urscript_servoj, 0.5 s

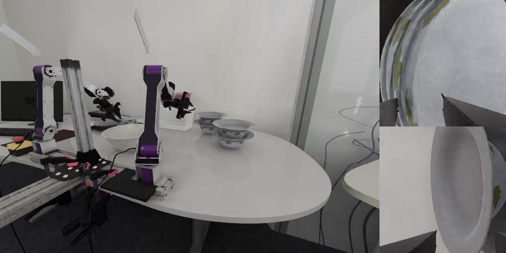R joints 19 113 78 6 42 111, 538 -231 192, 83 -41 -38, -34 17 -92, 39. L joints 1 101 63 -17 5 -83, 437 284 105, 58 -7 -81, 81 -9 58, 28. Camera -372 -583 348, 90 36 -27, 37 -93 0
servoj([0.3231, 1.9783, 1.3602, 0.1099, 0.7296, 1.9321]) # right
rq_move(144) # right
servoj([0.0127, 1.7641, 1.1011, -0.2986, 0.0843, -1.4530]) # left
rq_move(176) # left

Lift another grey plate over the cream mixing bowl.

servoj([0.3285, 2.0853, 1.4508, 0.1247, 0.8107, 1.9635]) # right
rq_move(140) # right
servoj([0.0122, 1.7736, 1.1118, -0.3242, 0.0726, -1.4552]) # left
rq_move(174) # left
